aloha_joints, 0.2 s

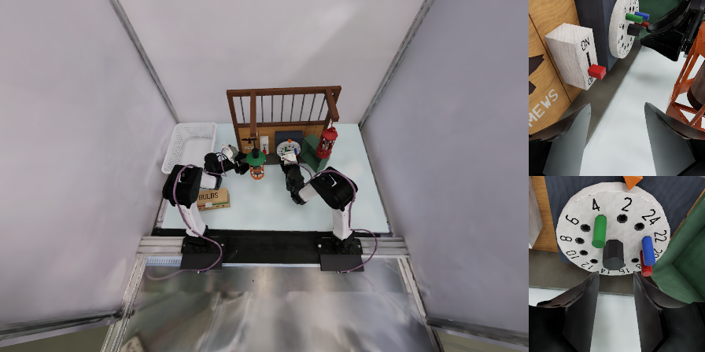R joints 40 114 39 75 38 -13, 419 -100 117, 100 3 0, 3 -97 22, 36. L joints -9 108 39 69 54 1, 391 106 141, 45 -89 1, -89 -45 -1, 60. Camera -180 7 961, 50 2 -86, 1 -100 -2
[-0.164, 1.887, 0.677, 1.202, 0.948, 0.015, 0.71, 0.696, 1.991, 0.682, 1.315, 0.661, -0.229, 0.42]

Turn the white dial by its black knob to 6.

[-0.164, 1.887, 0.677, 1.202, 0.948, 0.015, 0.71, 0.677, 2.012, 0.728, 1.294, 0.638, -0.238, 0.43]
